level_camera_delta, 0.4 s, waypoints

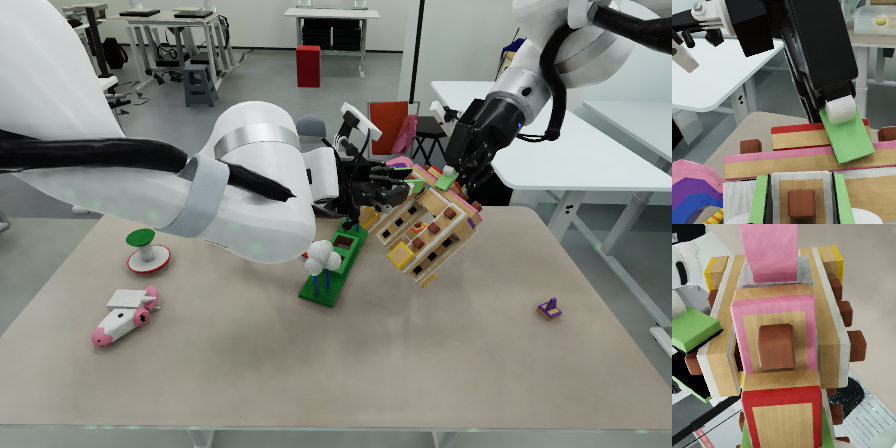R 195 318 504, -57 64 -51, 60 75 28, 32. L 129 308 513, 91 16 39, 39 3 -92, 31. Camera 584, 1 61 79, 100 -2 0

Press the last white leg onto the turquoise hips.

R497497498501499501469 L503507500500500501469
